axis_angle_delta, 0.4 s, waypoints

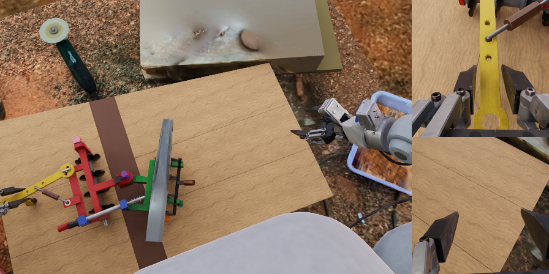R 351 -349 274, 58 41 -71, 57 -82 0, 69. L 433 393 214, 12 -70 -70, -99 -17 0, 27. Camera 101 9 1213, 30 -11 -95, -35 -94 0

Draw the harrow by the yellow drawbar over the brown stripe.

right position: 0.0 0.0 0.0; rotation: -0.45 0.89 -0.08 0.1; gripper: 7.0
left position: -0.6 2.6 2.8; rotation: -0.69 -0.17 -0.70 0.4; gripper: 2.8
